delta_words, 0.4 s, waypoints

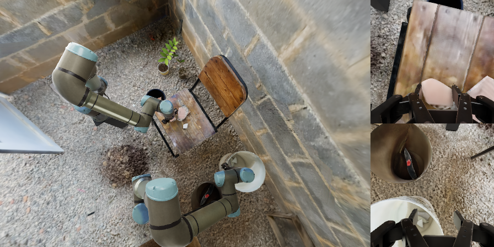R 280 1152 -123, -11 99 -4, -60 -3 80, 68. L -115 1161 262, 0 100 0, 72 0 70, 58. Camera 1620, -1 98 19, 100 1 0

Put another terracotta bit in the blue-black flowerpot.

R left 1 open 1 L right 1 up 27 tipaway 0 close 15
